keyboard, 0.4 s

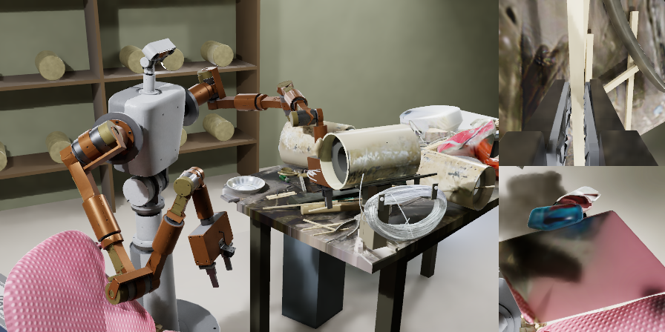R -74 790 1316, 23 97 -9, -35 -1 -94, 84. L 250 722 1623, 13 97 -20, 31 -23 -92, 5. Camera 789, 0 34 94, 100 0 0

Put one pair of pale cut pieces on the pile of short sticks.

L> a1 f31 s2 x4
